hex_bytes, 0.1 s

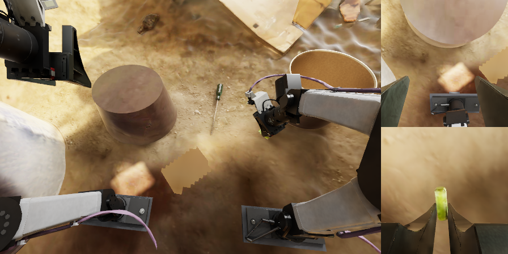R 253 582 240, -14 97 21, 84 1 54, 14. L -301 259 251, 3 87 49, 99 2 -10, 87. Camera 647, -6 90 42, 100 7 0

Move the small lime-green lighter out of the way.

77D7F07EA7DA823862FFF800800800800800800000
